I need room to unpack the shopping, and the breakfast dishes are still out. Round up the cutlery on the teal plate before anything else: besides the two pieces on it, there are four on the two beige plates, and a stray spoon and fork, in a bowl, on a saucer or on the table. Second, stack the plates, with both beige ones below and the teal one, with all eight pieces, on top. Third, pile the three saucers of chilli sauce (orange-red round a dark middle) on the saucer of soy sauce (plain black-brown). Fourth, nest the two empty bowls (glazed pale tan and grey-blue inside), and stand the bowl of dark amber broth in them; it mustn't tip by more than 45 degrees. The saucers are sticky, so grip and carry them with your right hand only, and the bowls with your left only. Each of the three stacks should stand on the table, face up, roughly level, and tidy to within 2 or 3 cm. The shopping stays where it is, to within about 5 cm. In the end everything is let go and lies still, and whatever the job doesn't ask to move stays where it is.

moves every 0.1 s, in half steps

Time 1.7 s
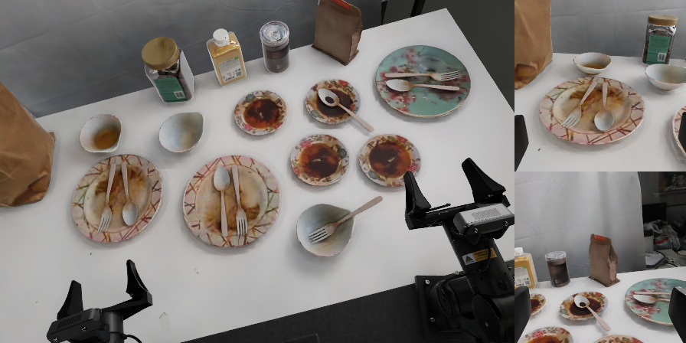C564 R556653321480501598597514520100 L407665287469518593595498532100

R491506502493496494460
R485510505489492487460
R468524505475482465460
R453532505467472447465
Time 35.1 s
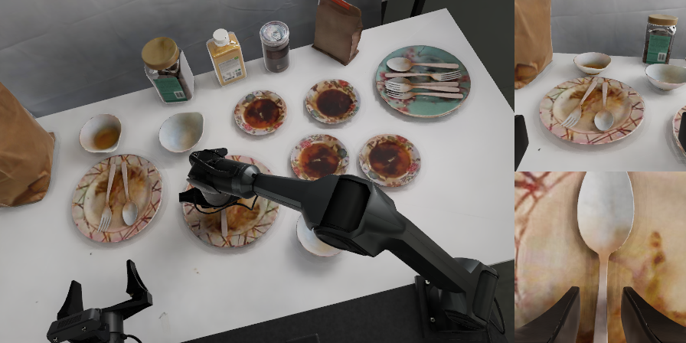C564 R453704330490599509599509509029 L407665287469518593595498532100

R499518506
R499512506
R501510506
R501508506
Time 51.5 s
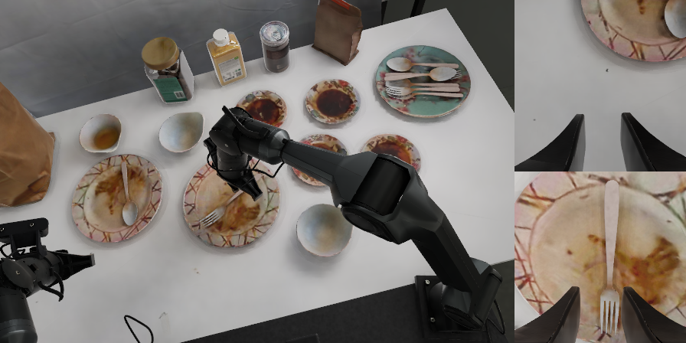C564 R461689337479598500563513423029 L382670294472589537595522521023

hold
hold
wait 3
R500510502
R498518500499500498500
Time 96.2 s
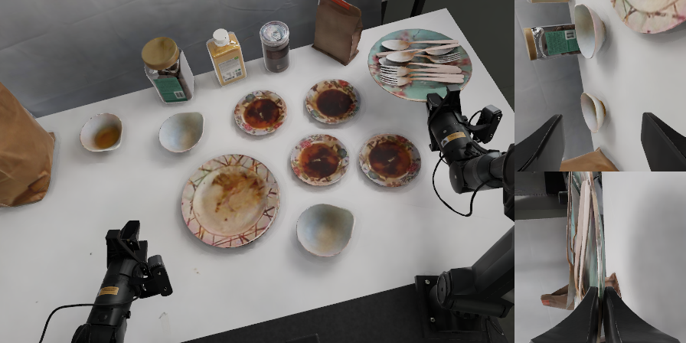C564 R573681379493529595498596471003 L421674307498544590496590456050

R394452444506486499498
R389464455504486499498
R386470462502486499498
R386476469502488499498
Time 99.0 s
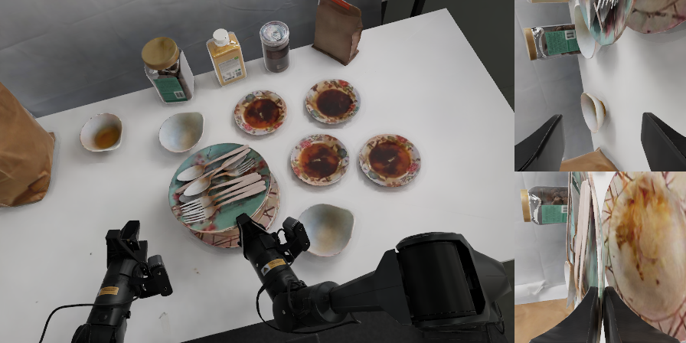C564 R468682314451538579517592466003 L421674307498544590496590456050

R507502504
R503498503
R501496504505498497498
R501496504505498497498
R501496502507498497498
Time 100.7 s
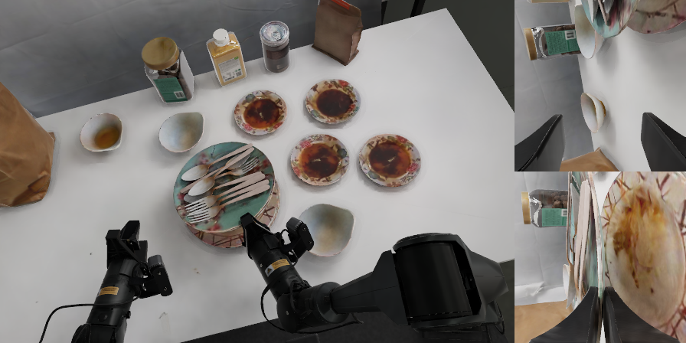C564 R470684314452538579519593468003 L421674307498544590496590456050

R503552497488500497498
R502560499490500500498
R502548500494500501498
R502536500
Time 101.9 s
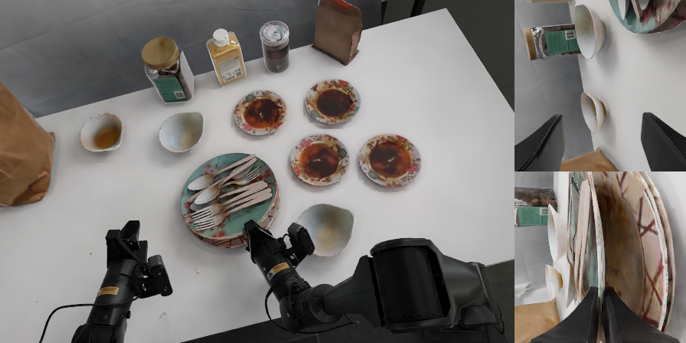C564 R471693314452541578521591464003 L422674307498544590496590456050

hold
hold
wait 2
R500504500489494493540
R500508502479488487540
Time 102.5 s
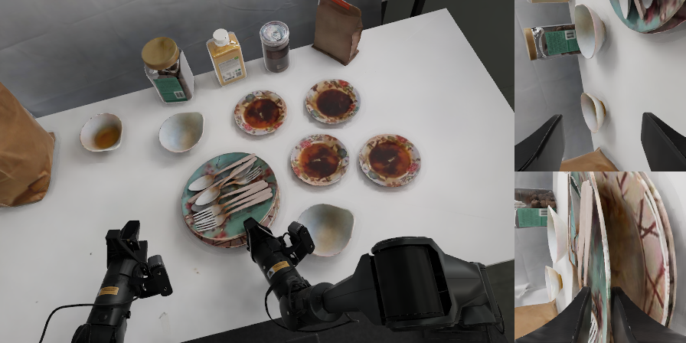C564 R471693315452543577521590463024 L422674307498544590496590456050

R496516499465474475540
R494526492458462467526
R489528485457442463512
R487526478460428462500
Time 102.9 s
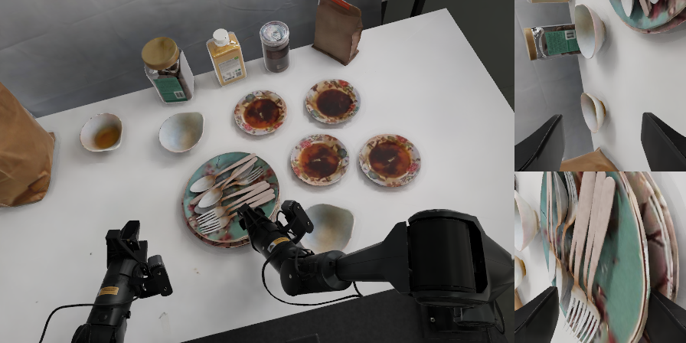C564 R470695317449564557542577451059 L422674307498544590496590456050

R490514463471422468500
R494500449481420477500
R496494446488446489500
R504498448493468494500
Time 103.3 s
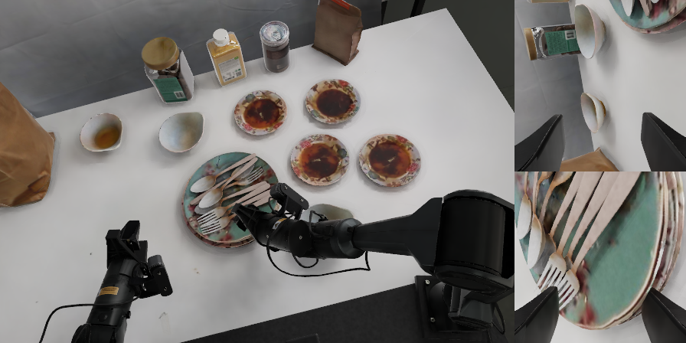C564 R470695313442575532565566462059 L422674307498544590496590456050

R513502447495484497500
R517500445494488499500
R521468445496488507500
R529440449499490514500
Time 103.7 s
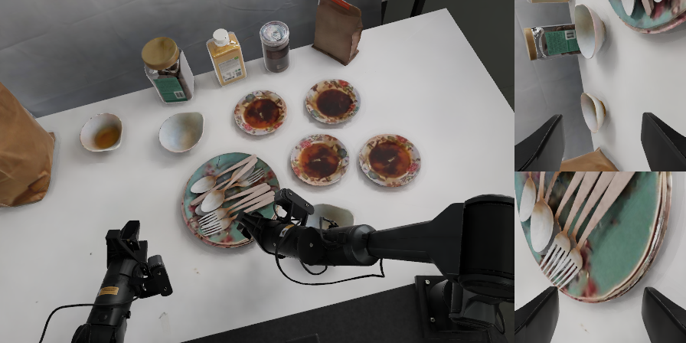C564 R472691308439573530564568466059 L422674307498544590496590456050

R558432481510496517500
R584436512519502515500
R614462550528512513500
R631480579535520510500
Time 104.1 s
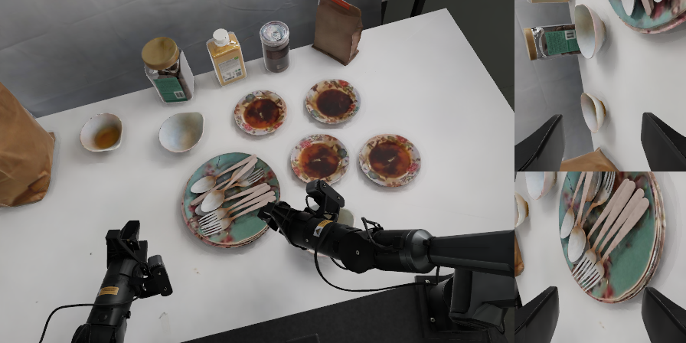C564 R487679313434561543555579474059 L422674307498544590496590456050

R638500594530526513500
R639508599523528514500
R633522597508532516500
R630532595496534518500
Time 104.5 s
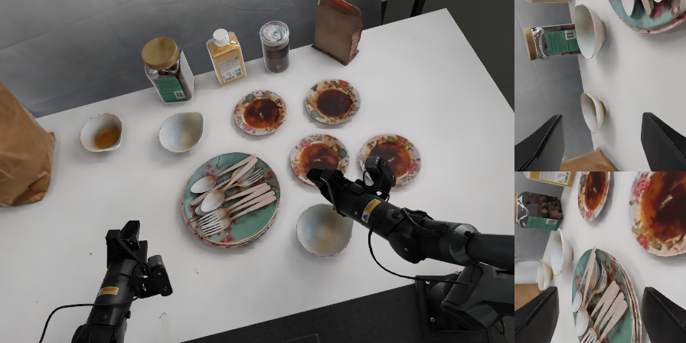C564 R510678332440547565542588476059 L422674307498544590496590456050

R601554577481530512500
R576580561470522507500
R542584533467510500500
R519572517472504497500
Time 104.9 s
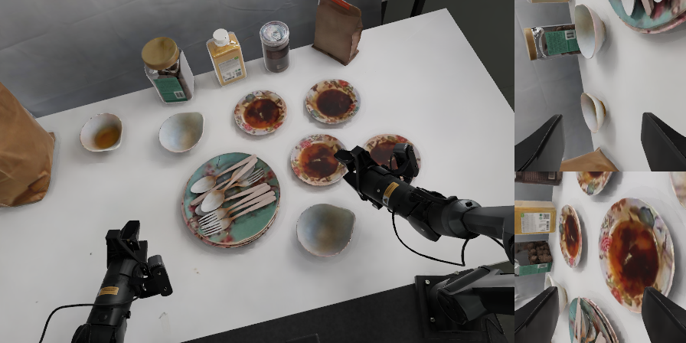C564 R522686343445550567532587462059 L422674307498544590496590456050

R503546505482500496500
R504532501489500495500
R505522497493500496500
R507520497493502496500
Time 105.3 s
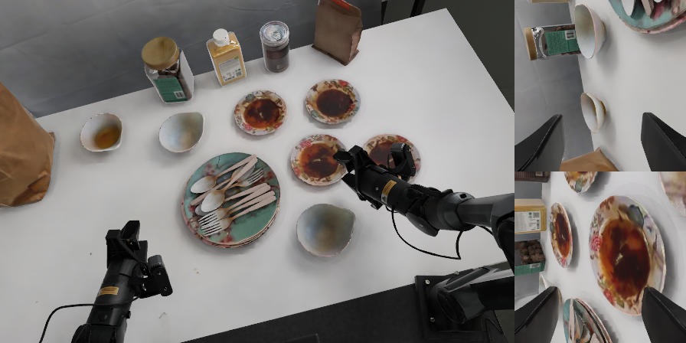C564 R522689344444552564532585458059 L422674307498544590496590456050

R505518497493502494500
R507520496493502494500
R507518496493500494500
R505514497495500495500
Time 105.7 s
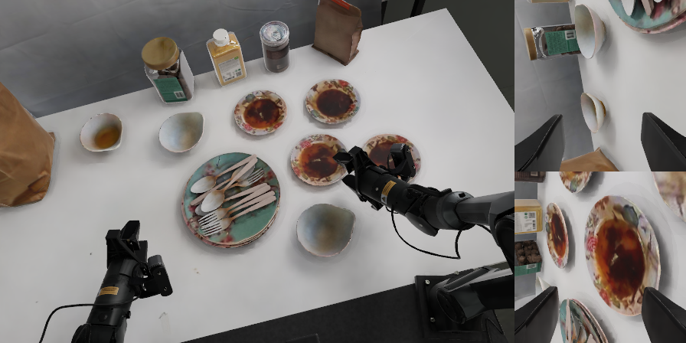C564 R522691343445554563533584457059 L422674307498544590496590456050

R503510497
R502504499
hold
hold
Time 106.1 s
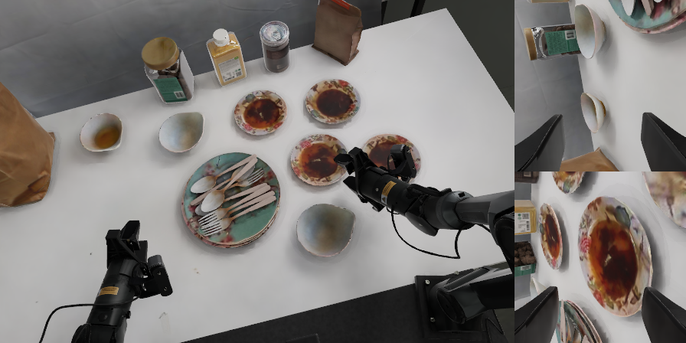C564 R522692343445556563534583455059 L422674307498544590496590456050

hold
hold
R498506501502500500514
R497514503502500500514
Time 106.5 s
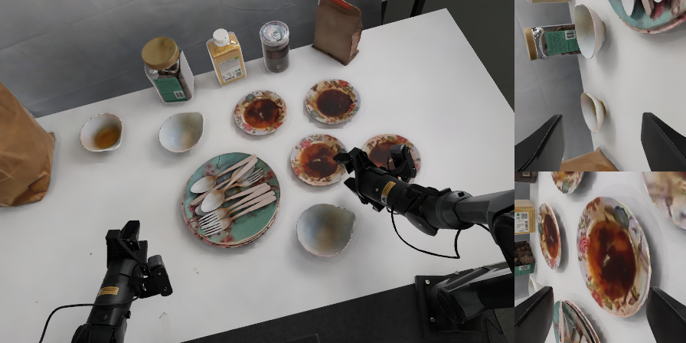C564 R523693343446556562534583455070 L422674307498544590496590456050

R493526511502500500507
R490532516
R484528523
R479520528
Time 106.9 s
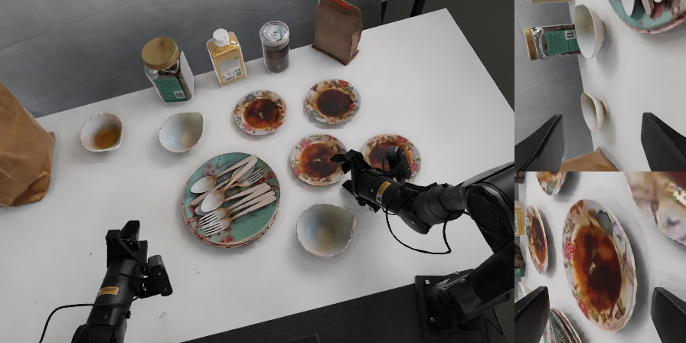C564 R521699345446557562535582455073 L422674307498544590496590456050

R477508529
R477500527
R482496523
R486498517
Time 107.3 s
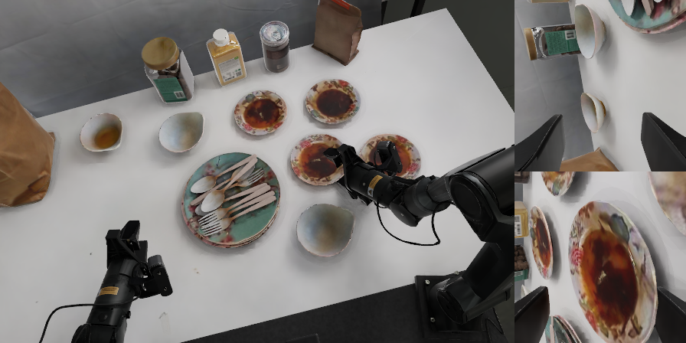C564 R518699349446555563534583456073 L422674307498544590496590456050

R492502508
R495502503
hold
hold
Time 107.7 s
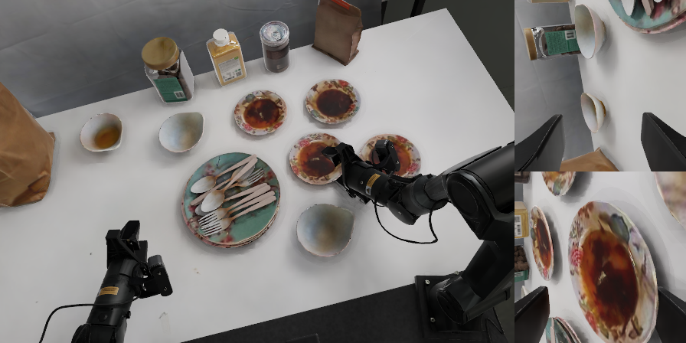C564 R517699350445555563534583456073 L422674307498544590496590456050

hold
R500500500500502502460
R500500500500502502460
R500498500500502502460
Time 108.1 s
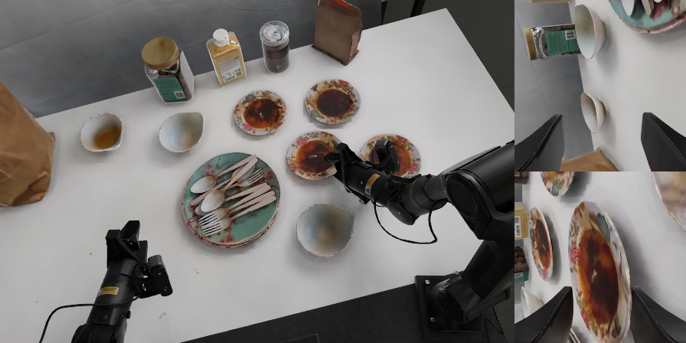C564 R517700350446556563534583456033 L422674307498544590496590456050

R500498500500500502461
R500498500500500500474
R500498500500500500493
hold
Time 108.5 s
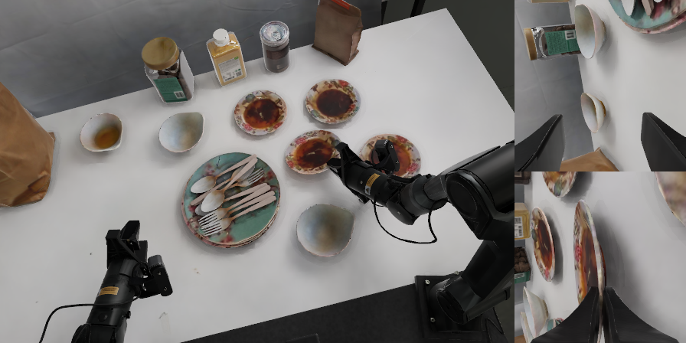C564 R517699351446555563533584456002 L422674307498544590496590456050

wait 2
R498480501505500505499
R497460505510500509499
R497436505524500520499
R498418501536500529499
R503404521537506527499
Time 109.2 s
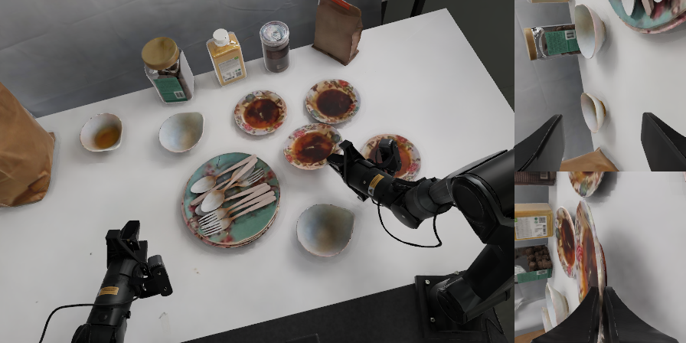C564 R517692351442544568525590464002 L422674307498544590496590456050

R506392543532512522499
R518412589520524511499
R529434628511536507499
R542466650500542500499
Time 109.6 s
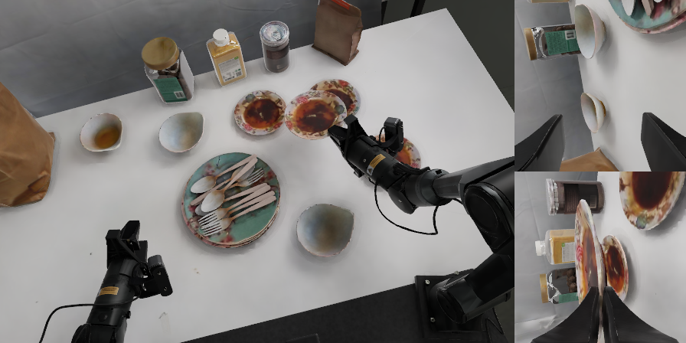C564 R519680365449534579516594470002 L422674307498544590496590456050

R552492652491542496499
R549524621485534492499
R542542592483526492499
R527544552489516493499
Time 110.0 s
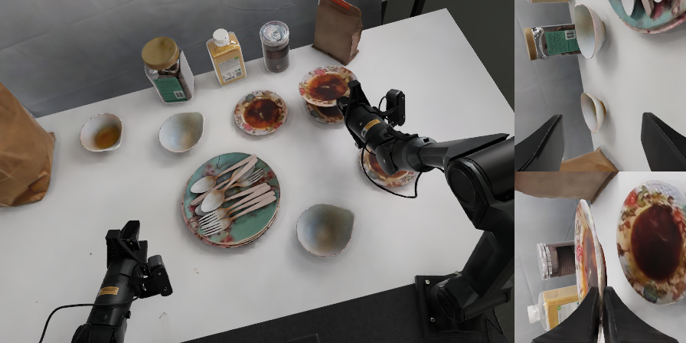C564 R525685384465543583513590459002 L422674307498544590496590456050

R516538526495508495499
R507518514
R504500511
R503488513508500500499
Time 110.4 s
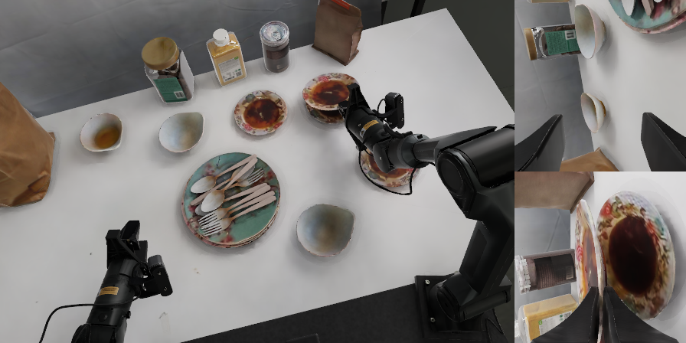C564 R527690384468547582514588454002 L422674307498544590496590456050

R501484513510500502499
R501484513508500502499
R503482513508500502499
R502486511508500502499
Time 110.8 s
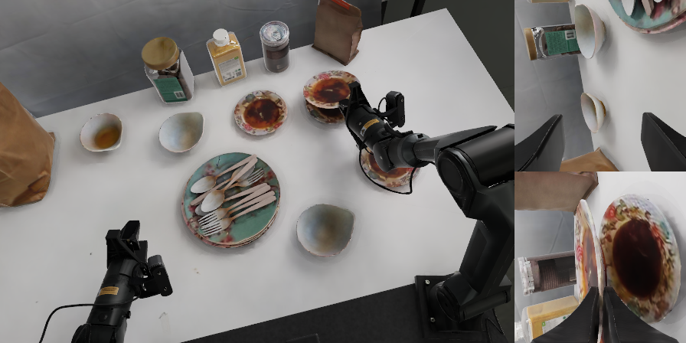C564 R527689386468546583513589456002 L422674307498544590496590456050

R501490506
R500494502
hold
hold
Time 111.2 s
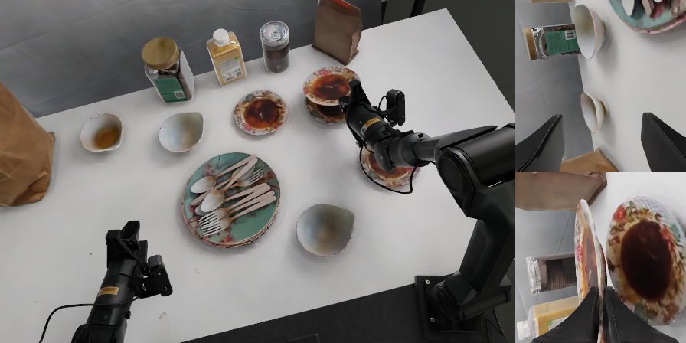C564 R527688386468543584513590458002 L422674307498544590496590456050

hold
R502504500491500496499
R504508501485500494499
R506518501477500492499
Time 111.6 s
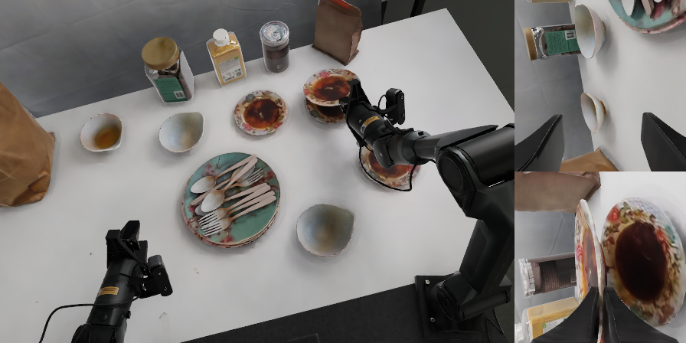C564 R527689387468547583514588455002 L422674307498544590496590456050

R506522499475500492499
R502518499483500494499
R501514496491500496499
R501508496
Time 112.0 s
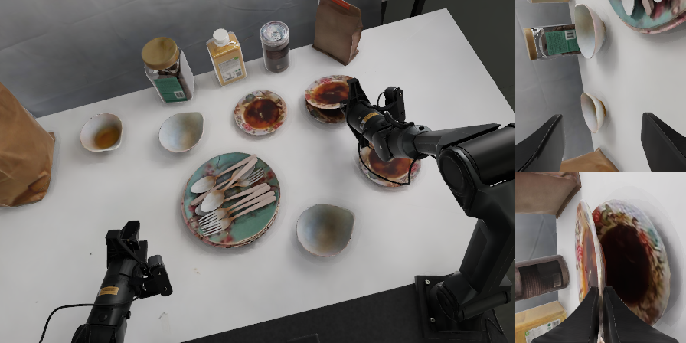C564 R528692387470555578516583447002 L422674307498544590496590456050

R500504498
R500504498
R500504498
R500504498
R500504498
R500504498
hold
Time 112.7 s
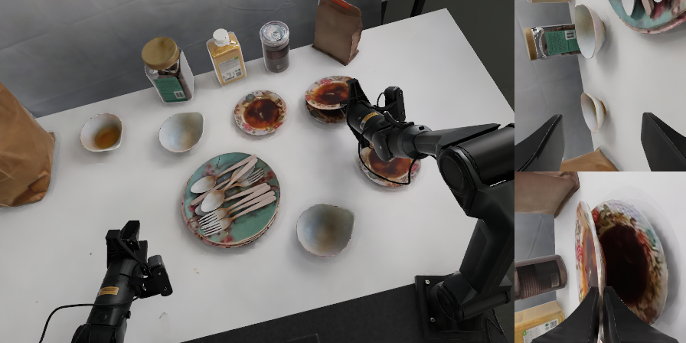C564 R528693387470556577517583447002 L422674307498544590496590456050

hold
hold
hold
hold
R498506501492500498537
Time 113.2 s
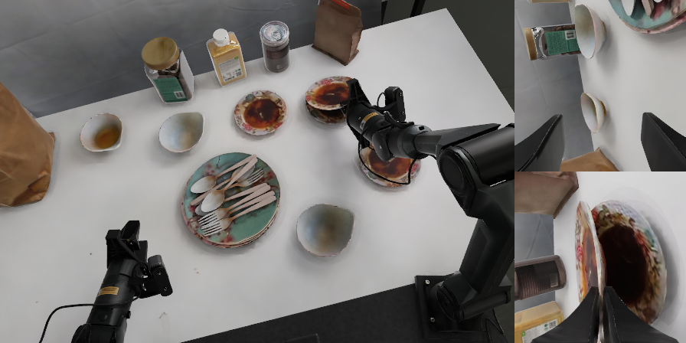C564 R528693387470556577518583446007 L422674307498544590496590456050

R497512503485500494537
R498524501475500492525
R500534498470500489506
R502540492468500488500
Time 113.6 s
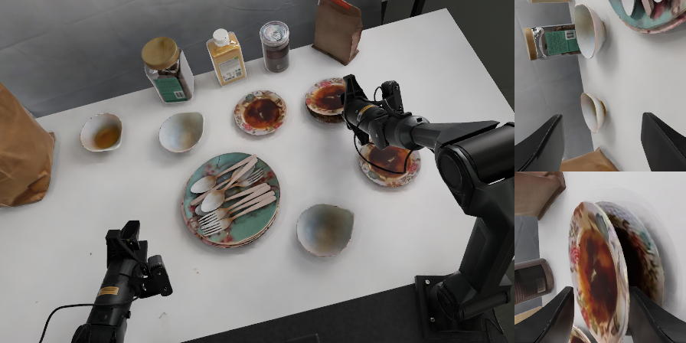C564 R528694388472564572520577439038 L422674307498544590496590456050

R504542484468498488500
R506528475473498492500
R509514469481498493500
R509506469488500497500
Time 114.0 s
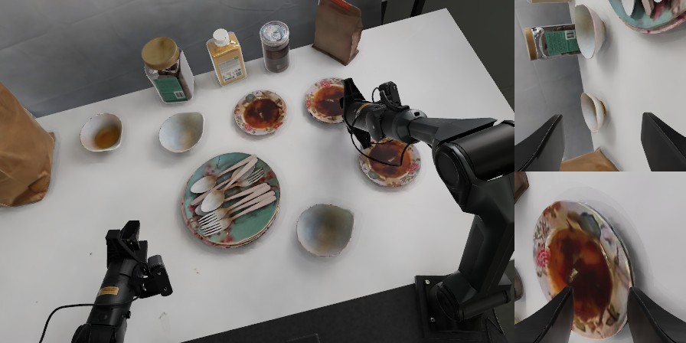C564 R528699386476575561524566428038 L422674307498544590496590456050

R508498473
R509498469
R513500462
R510478457
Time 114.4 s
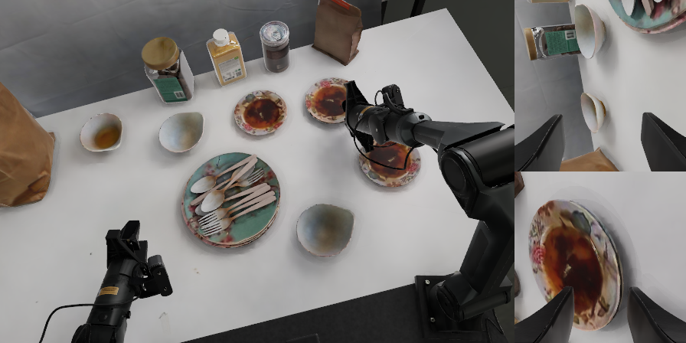C564 R530698382476576560523565427038 L422674307498544590496590456050

R506456456500498500500
R472448462505490503500
R440454467511484505500
R392470478517474508500
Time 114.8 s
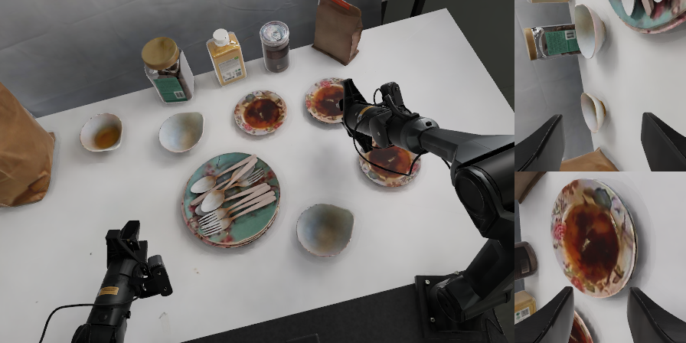C564 R524689378471572563526569432038 L422674307498544590496590456050

R361478489522470509500
R343484504525470514500
R337492513525470514500
R356506517521476513500
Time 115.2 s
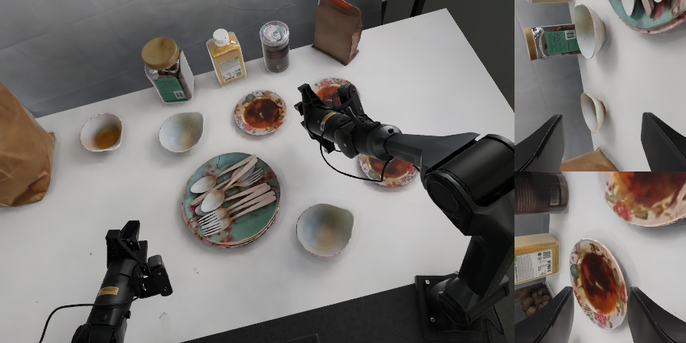C564 R499687379455561565531579447038 L422674307498544590496590456050

R377514516516480512500
R421524514509488506500
R456530512503494503500
R482522506
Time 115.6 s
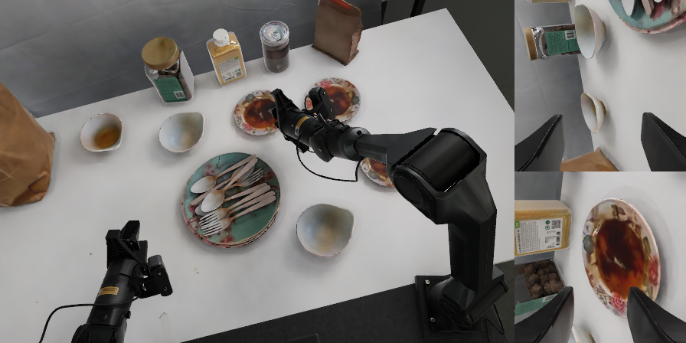C564 R486691381449556565532582454038 L422674307498544590496590456050

R494514501
R496504499
hold
hold
R499504498
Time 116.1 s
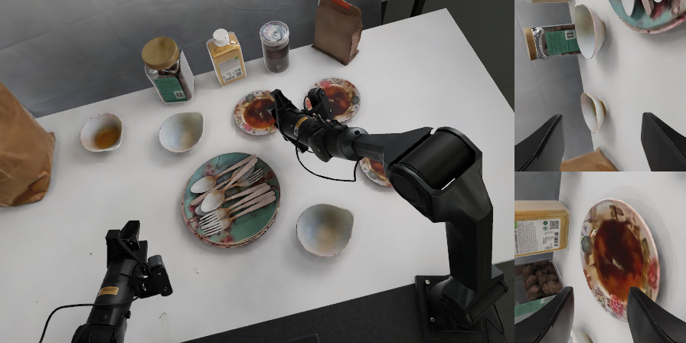C564 R485691381449556565532583454038 L422674307498544590496590456050

R499504498
hold
hold
hold
hold
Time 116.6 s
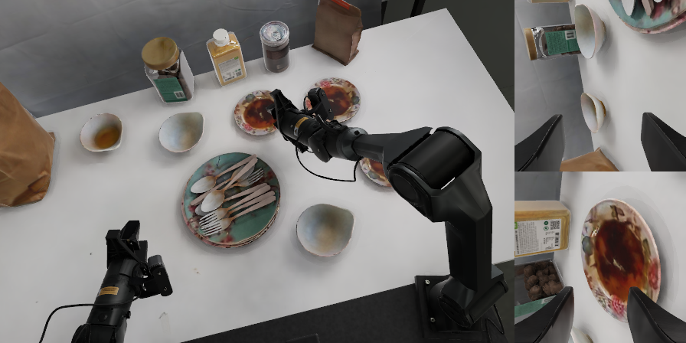C564 R485692382449556565532583454038 L422674307498544590496590456050

R500510498500500500536
R500516500498500500536
R498530501498500500521
R497542503
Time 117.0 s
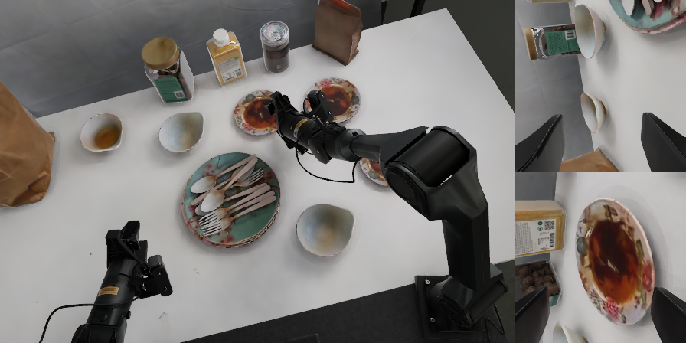C564 R485695382449556565532583453073 L422674307498544590496590456050

R491536510
R485526519
R479510526
R479498528
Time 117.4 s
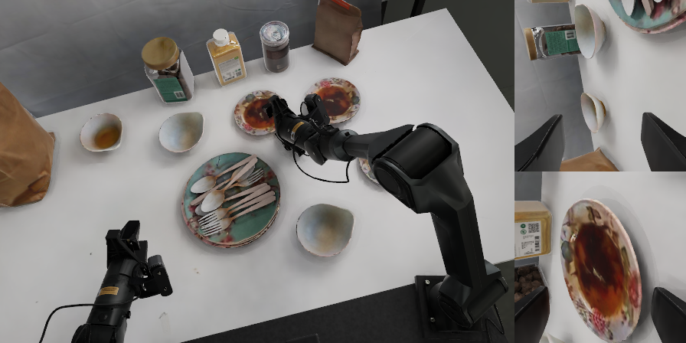C564 R483700384449557565532582453073 L422674307498544590496590456050

R482496523
R488498516
R494502509
R497500503
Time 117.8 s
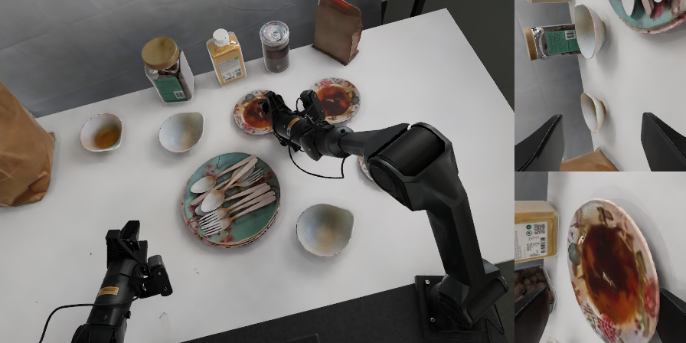C564 R481700387449556565532583454073 L422674307498544590496590456050

hold
hold
hold
R500500502500500500460
R500500502500500500460
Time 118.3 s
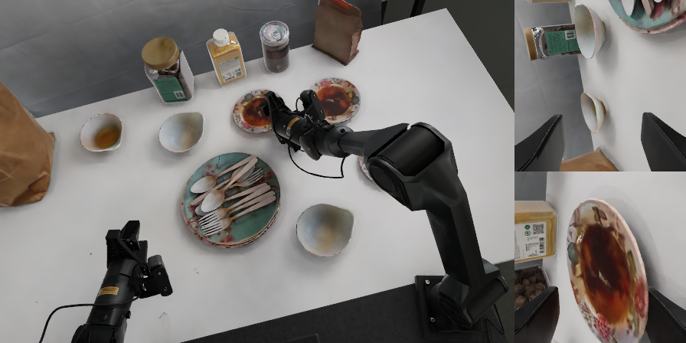C564 R481700387449556565532583453059 L422674307498544590496590456050

R500498502500500500460
R500498502500500500461
R500498500500500500474
R500498500500500500493
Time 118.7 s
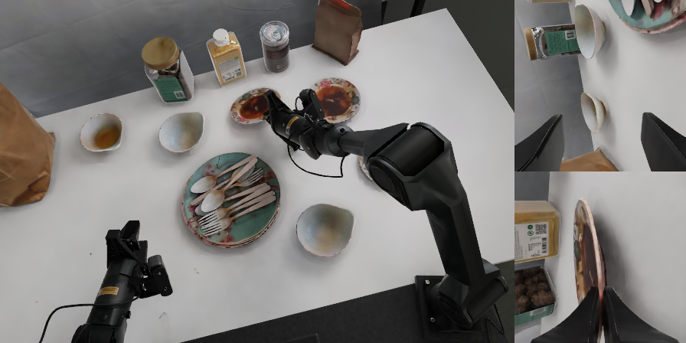C564 R481699387449556565532583454002 L422674307498544590496590456050

R502504499
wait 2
R498484500505500503499
R497464503512500509499
R505440503524502518499
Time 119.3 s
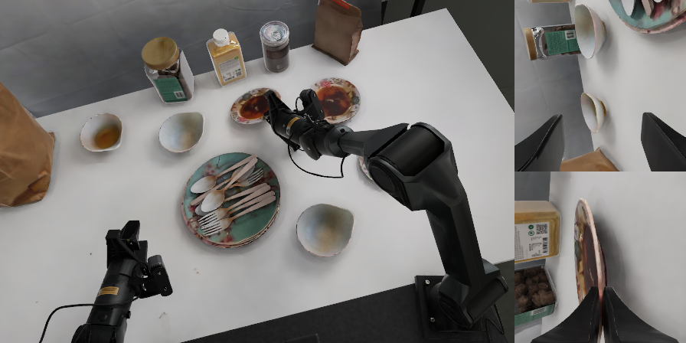C564 R481699387448555566531584455002 L422674307498544590496590456050

R511416505537502527499
R541406510539508528499
R569406512535512525499
R618426516523522516499
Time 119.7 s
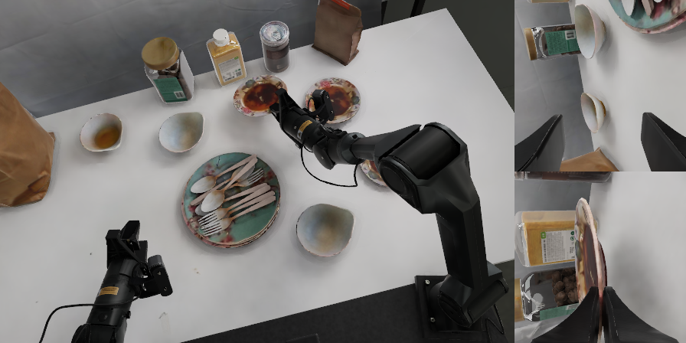C564 R488690387446538575520592467002 L422674307498544590496590456050

R650444517514528510499
R666462509501532502499
R668472501494532499499
R643482495491528496499
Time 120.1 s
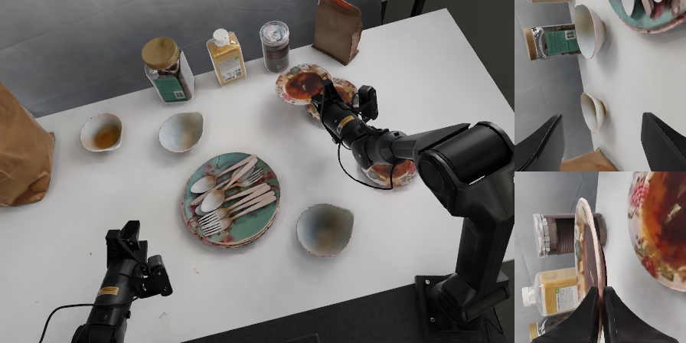C564 R514686387459540582515592463002 L422674307498544590496590456050

R620492489489524495499
R577504489493516496499
R547510493498510500499
R523502497
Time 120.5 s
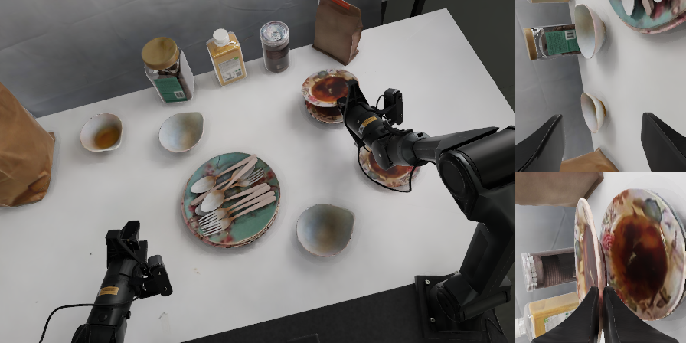C564 R526688386467546582514589456002 L422674307498544590496590456050

R512492503506504501499
R507488506506502501499
R507486506506502501499
R507486506506502501499
R507488506506502501499
R505488505506502501499
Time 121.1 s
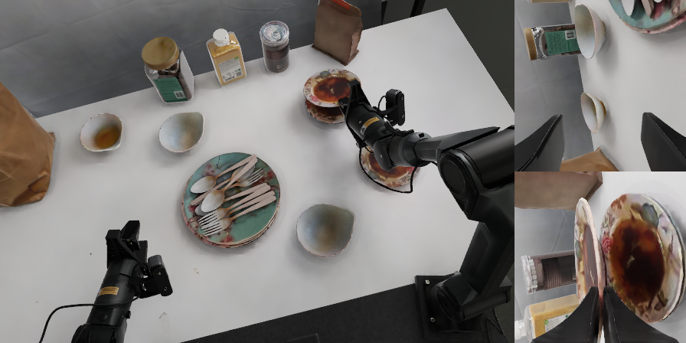C564 R527688386468546583513589456002 L422674307498544590496590456050

R503490503
R502494500
hold
hold
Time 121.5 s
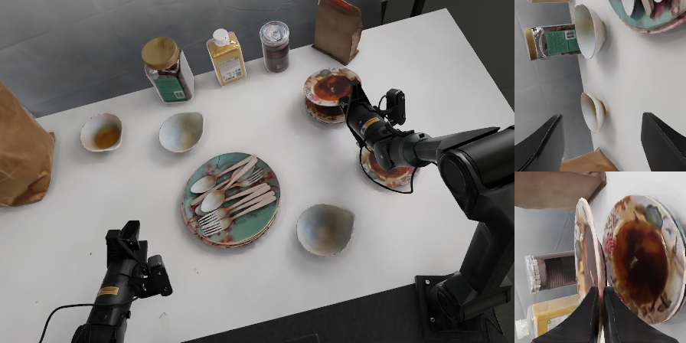C564 R527688386468545583513589457002 L422674307498544590496590456050

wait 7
R501504502492500498499
R503506505487500495499
R505516505479500493499
R503522507475500492499
